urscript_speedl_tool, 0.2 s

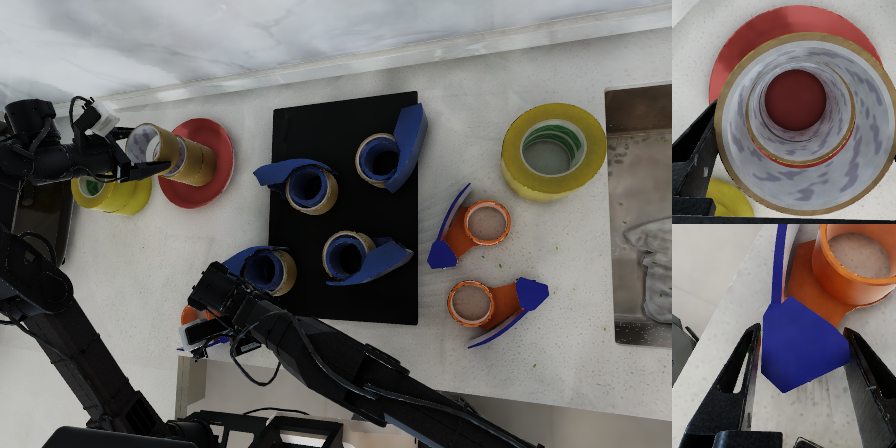R -466 673 -116, -71 64 -29, -38 0 93, 48. L -586 577 226, 38 85 37, 71 -2 -71, 90. Camera 719, -34 93 11, 94 34 0

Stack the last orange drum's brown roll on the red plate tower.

speedl(in_tool([0.009, -0.001, -0.032, 0.00, 0.00, 0.00]), a=5) # right
rq_move(88) # right
speedl(in_tool([-0.028, -0.004, 0.038, -0.01, 0.00, 0.01]), a=5) # left
rq_move(129) # left
